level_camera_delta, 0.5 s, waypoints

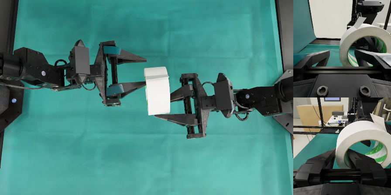R 39 603 93, -100 2 -9, -9 0 100, 22. L 1 595 185, 100 0 9, 9 -1 -100, 51. Camera 773, 2 98 20, 100 -2 0

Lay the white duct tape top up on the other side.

R567501562519512463478 L441486495500500500501
